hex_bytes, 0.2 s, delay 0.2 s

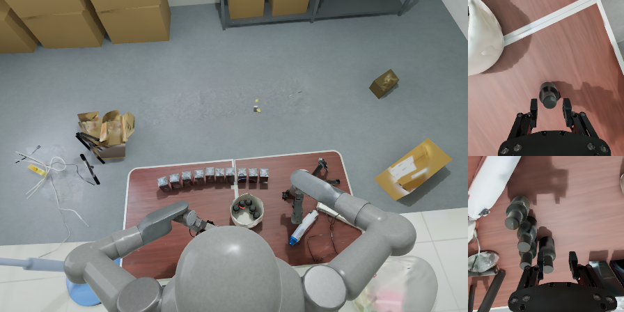R 239 1238 355, -2 100 2, -100 -3 5, 34. L -126 1249 194, 35 93 -12, -34 0 -94, 33. Camera 1369, -2 90 43, 100 2 0

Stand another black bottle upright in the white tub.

7EE7B981781180082681B800800800800800800814
